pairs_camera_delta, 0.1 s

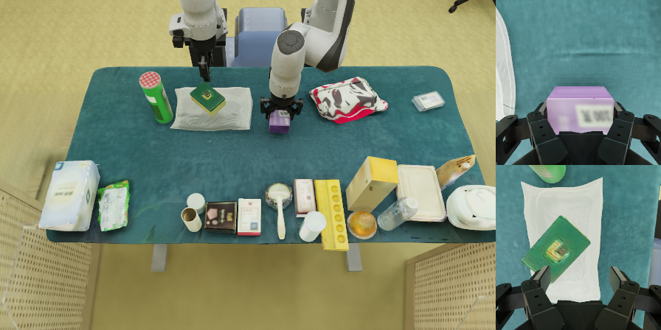R -129 -311 1034, 0 45 89, 4 -89 45, 70. L 108 -165 1090, 0 45 89, 100 5 -2, 63. Camera 957, 0 -45 -89

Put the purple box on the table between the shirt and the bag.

R: position x=+0 y=+0 z=+0 | L: position x=-10 y=+1 z=+15 rotation rx=-0.2 ry=+0.1 rz=+0.1 grip=-40
